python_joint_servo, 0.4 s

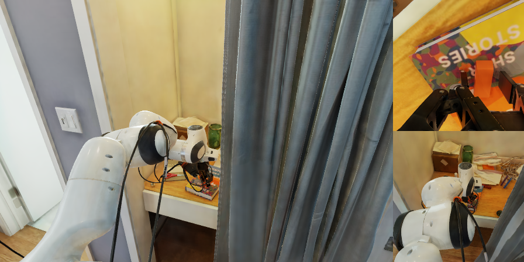R joints 31 54 -20 -83 15 140 31, 733 180 48, 16 -7 -98, 37 93 -1, 42. Camera -43 -311 793, 74 52 -43, 57 -82 -2
arm.servo_j([0.539, 0.937, -0.345, -1.442, 0.267, 2.452, 0.533])
arm.gripper.move(0.042)

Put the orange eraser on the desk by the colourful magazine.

arm.servo_j([0.529, 0.940, -0.336, -1.436, 0.270, 2.452, 0.514])
arm.gripper.move(0.000)
